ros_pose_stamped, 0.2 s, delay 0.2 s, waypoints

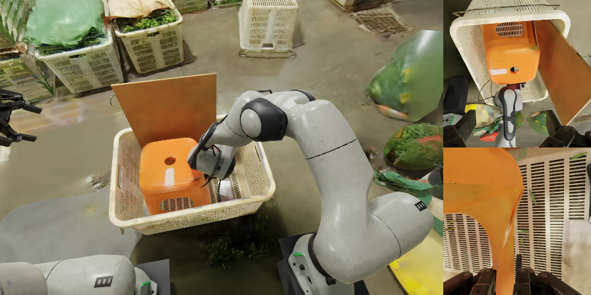R 449 11 139, -1 30 -95, -1 -95 -30, 20. L 423 453 716, 11 -65 -75, 99 2 13, 87. Camera -48 19 1205, 54 -9 -84, -17 -99 0
right_pose: {position: {x: 0.4490, y: 0.0112, z: 0.1392}, orientation: {x: -0.988, y: 0.005, z: 0.006, w: 0.153}}
right_gripper: {position: 0.0196}
left_pose: {position: {x: 0.4226, y: 0.4530, z: 0.7157}, orientation: {x: 0.671, y: 0.654, z: -0.198, w: 0.289}}
left_gripper: {position: 0.0875}

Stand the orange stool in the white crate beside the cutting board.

right_pose: {position: {x: 0.4502, y: 0.0158, z: 0.0720}, orientation: {x: -0.988, y: -0.012, z: -0.002, w: 0.156}}
right_gripper: {position: 0.0003}
left_pose: {position: {x: 0.4225, y: 0.4531, z: 0.7157}, orientation: {x: 0.671, y: 0.654, z: -0.198, w: 0.288}}
left_gripper: {position: 0.0877}
